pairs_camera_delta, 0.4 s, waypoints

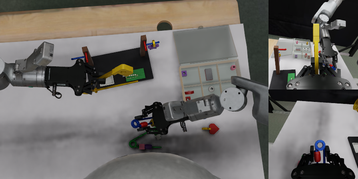R 21 91 1047, -90 25 34, -21 -96 17, 26. L -83 -28 952, 99 4 10, 0 92 -39, 8. Camera 1190, 0 -19 -98

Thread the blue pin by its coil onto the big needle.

R: position x=+27 y=-34 z=-35 rotation rx=-3.1 ry=-8.5 rz=+7.0 grip=-26 | L: position x=+17 y=+0 z=+8 rotation rx=+3.4 ry=+2.3 rz=-1.3 grip=-8
